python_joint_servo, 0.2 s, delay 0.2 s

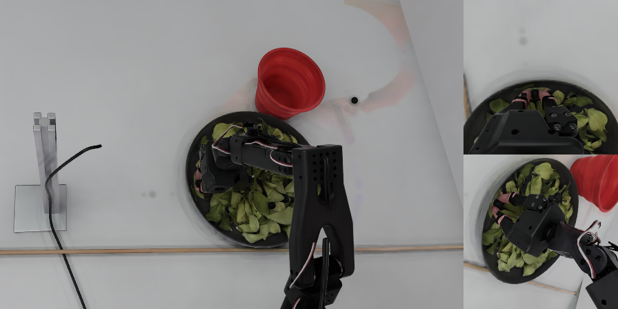R joints -11 34 -3 26 -11, 249 61 22, 5 13 -99, 100 -6 4, 11. Camera -32 257 753, 38 -30 -87, -12 -95 27
arm.servo_j([-0.187, 0.591, -0.048, 0.456, -0.190])
arm.gripper.move(0.011)

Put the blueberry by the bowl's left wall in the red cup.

arm.servo_j([-0.196, 0.349, 0.086, 0.576, -0.181])
arm.gripper.move(0.009)
